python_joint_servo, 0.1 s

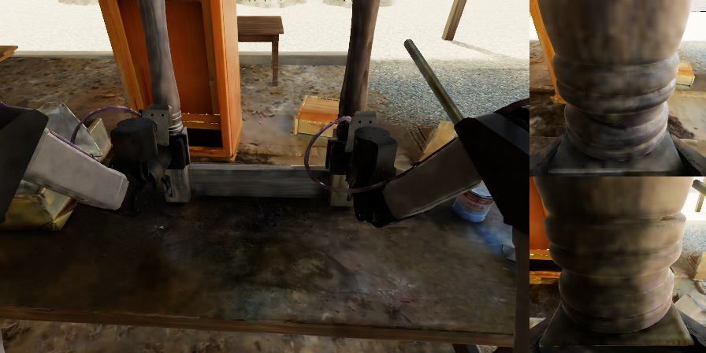R joints 19 116 56 52 21 2, 530 -191 160, 99 -4 -12, -4 -100 2, 58. L joints -14 114 57 48 -13 -2, 539 210 166, 99 -3 -15, -3 -100 0, 58. Camera -82 1 555, 78 -1 -63, -1 -100 0
right.servo_j([0.335, 2.028, 0.985, 0.912, 0.373, 0.032])
right.gripper.move(0.058)
left.servo_j([-0.247, 1.992, 0.998, 0.836, -0.219, -0.032])
left.gripper.move(0.058)

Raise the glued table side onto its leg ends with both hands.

right.servo_j([0.340, 2.100, 0.896, 1.135, 0.390, -0.006])
right.gripper.move(0.017)
left.servo_j([-0.253, 2.047, 0.903, 1.065, -0.200, -0.018])
left.gripper.move(0.047)
